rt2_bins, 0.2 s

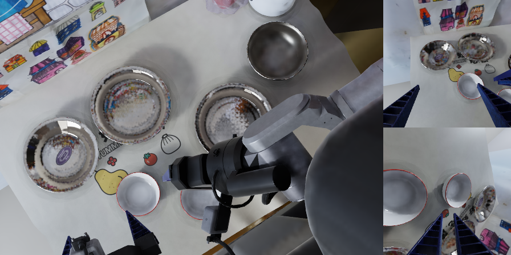R 220 89 74, 20 56 -81, 43 69 58, 21. L 214 233 158, 79 -14 -60, -18 -98 -1, 103. Camera 158 84 1016, 13 -9 -99, -56 -83 0

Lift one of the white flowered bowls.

0 128 131 125 121 124 142 205 128 128 128 128 128 128 0
